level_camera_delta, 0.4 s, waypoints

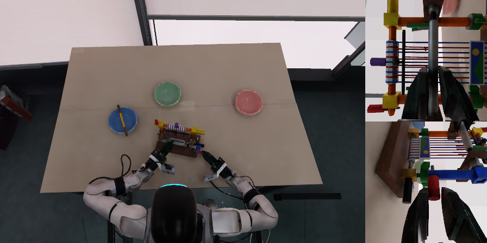R 92 1003 274, -73 1 68, 0 -100 1, 14. L -42 942 301, 66 1 75, 0 100 -1, 12. Camera 1077, 0 92 39, 100 0 0

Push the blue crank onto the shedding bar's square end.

R497500501500501500487 L500500500500500500488
